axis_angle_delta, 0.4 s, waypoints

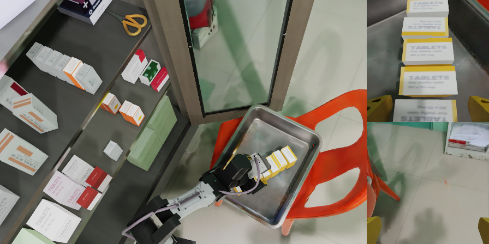R 279 -503 320, 84 1 -55, 2 -100 1, 94. L 313 -41 102, 48 -56 -68, -76 -65 0, 70. Camera -3 -1 1289, 35 20 -92, 23 -96 -12

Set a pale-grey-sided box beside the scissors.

right position: 0.0 0.0 0.0
left position: -1.0 -0.5 0.0; rotation: -0.64 0.41 -0.65 2.3; gripper: 9.4
